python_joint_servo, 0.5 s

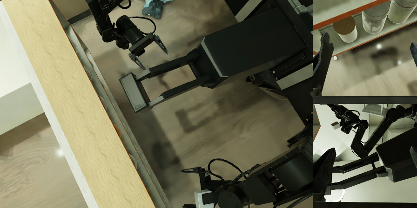R joints 4 87 -71 69 79 23, 253 -153 351, -21 98 0, -98 -21 0, 100. L joints 16 55 -11 -83 -30 2, 367 300 362, 75 -30 -60, -37 -93 0, 101. Camera 382 118 1055, -8 -16 -98, -89 46 0
right.servo_j([0.070, 1.512, -1.243, 1.201, 1.372, 0.394])
right.gripper.move(0.100)
left.servo_j([0.288, 0.962, -0.191, -1.456, -0.531, 0.032])
left.gripper.move(0.101)

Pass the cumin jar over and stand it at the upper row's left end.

right.gripper.move(0.101)
left.servo_j([0.293, 0.941, -0.186, -1.442, -0.550, 0.036])
